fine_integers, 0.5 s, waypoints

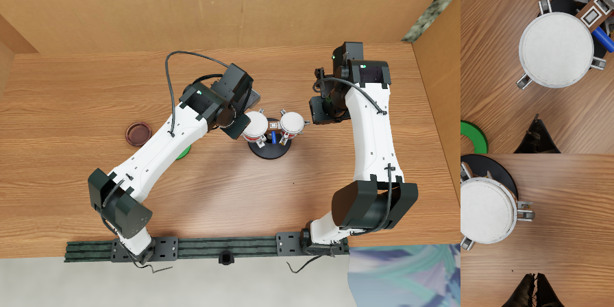R 327 -277 221, 11 1 -99, 9 -100 0, 0. L 327 -36 217, 26 -25 -93, -70 -72 0, 0. Camera 4 -19 907, 32 0 -95, -3 -100 -1
32732,-27672,22053,-31301,-1484,-1782,0,32660,-3579,21729,27411,-11172,5149,0

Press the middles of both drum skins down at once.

done
